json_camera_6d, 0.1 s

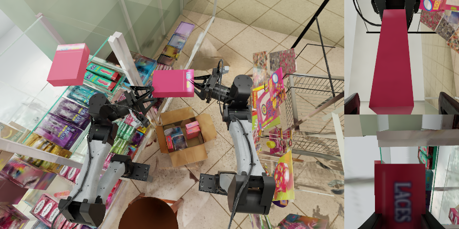R 74 -121 676, -89 -38 26, 8 43 90, 31. L -75 -71 671, 90 -42 13, 7 43 90, 75. Camera 1496, -7 -41 -91
{"right": {"position": [0.074, -0.121, 0.676], "rotation": [0.453, -0.818, 0.354, 0.076, 0.431, 0.899], "gripper": 0.031}, "left": {"position": [-0.075, -0.071, 0.671], "rotation": [0.430, 0.801, -0.416, 0.072, 0.429, 0.900], "gripper": 0.075}}

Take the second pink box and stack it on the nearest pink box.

{"right": {"position": [0.074, -0.121, 0.676], "rotation": [0.453, -0.819, 0.353, 0.076, 0.430, 0.899], "gripper": 0.025}, "left": {"position": [-0.068, -0.083, 0.670], "rotation": [0.456, 0.796, -0.399, 0.073, 0.413, 0.908], "gripper": 0.075}}
